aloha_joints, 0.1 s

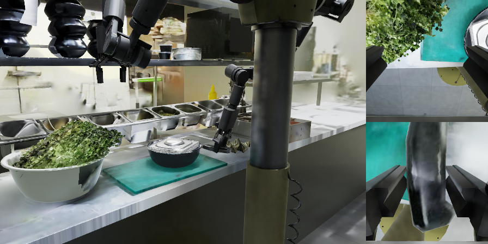R joints -65 99 14 -72 7 79 63, 277 -29 71, 29 7 -96, 22 -98 0, 42. L joints -126 -79 112 -112 -33 139 -40, 407 420 375, 0 0 -100, 3 -100 0, 78. Camera -590 922 444, 75 -63 -19, -65 -76 0
[-2.204, -1.383, 1.950, -1.961, -0.581, 2.430, -0.693, 1.00, -1.136, 1.724, 0.243, -1.250, 0.123, 1.371, 1.104, 0.54]

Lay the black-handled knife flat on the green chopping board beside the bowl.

[-2.204, -1.383, 1.950, -1.961, -0.581, 2.430, -0.693, 1.00, -1.141, 1.751, 0.227, -1.225, 0.095, 1.367, 1.136, 0.25]
